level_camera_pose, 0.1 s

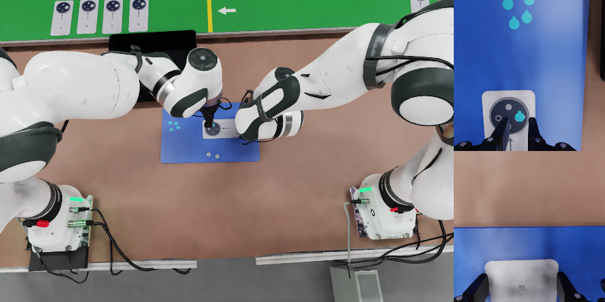R 55 1020 420, -28 96 -1, 4 0 -100, 73. L -58 965 432, -1 100 2, -2 -2 100, 23. Camera 1029, 0 95 31, 100 0 0
R514755355472596499504500400073 L485741358499600502498498600023

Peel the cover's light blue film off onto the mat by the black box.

R514755355472596499504500400060 L488747357500600499495501600023
